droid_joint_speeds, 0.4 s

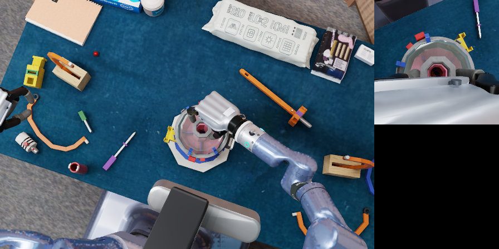R joints 82 -64 3 -80 -116 36 58, 401 2 218, -44 20 -87, 40 92 1, 51, tips -23 72 136, -29 140 135, -29 84 76, -47 87 73, -63 88 64. L joints 6 -36 -7 -108 97 86 -22, 287 420 310, 33 -65 -69, 91 3 40, 15, tips 32 90 131, 37 125 129, 36 85 76, 53 87 71, 71 91 66. Camera 214 -22 1363, 16 6 -99, 35 -94 0

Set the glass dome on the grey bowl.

[-0.43, 0.07, 0.70, -0.65, 1.43, -0.77, -1.62, 0.99, 0.000, 0.000, 0.000, 0.000, 0.000, 0.000, 0.000, 0.000, 0.000, 0.000, 0.000, 0.000, 0.000, 0.000, 0.000, 0.00, 0.00, 0.00, 0.00, 0.00, 0.00, 0.00, 0.80, 0.000, 0.000, 0.000, 0.000, 0.000, 0.000, 0.000, 0.000, 0.000, 0.000, 0.000, 0.000, 0.000, 0.000, 0.000]
